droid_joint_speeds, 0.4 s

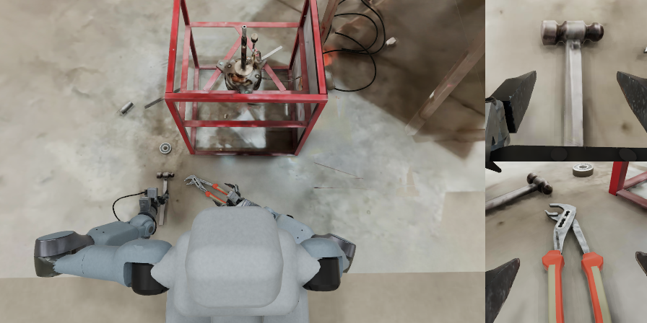R joints -58 63 -34 76 18 10 0, 328 93 86, 51 74 -44, 82 -57 0, 101. L joints 51 -20 51 -94 -76 -19 -25, 340 384 91, 67 -1 -74, -2 -100 0, 70. Camera 29 -9 1514, 31 -1 -95, -1 -100 1

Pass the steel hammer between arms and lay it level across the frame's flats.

[0.00, 0.00, 0.00, 0.01, 0.00, 0.00, 0.00, 0.00, 0.03, 0.03, 0.02, -0.03, 0.01, -0.02, 0.02, 0.31]
